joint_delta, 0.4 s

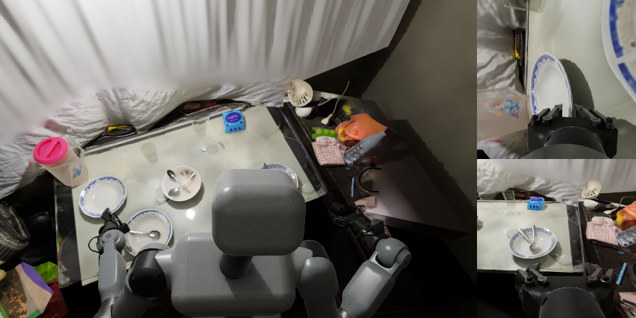R joints 84 -74 -85 117 3 -29 -79, 298 -455 227, 76 29 -58, 37 -93 2, 89. L joints 91 -60 -51 -93 52 12 17, 370 598 32, 72 39 -57, -50 -27 -82, 24. Camera -142 9 1372, 51 -3 -86, -2 -100 3

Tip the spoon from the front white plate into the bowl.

L540491484455497508508501
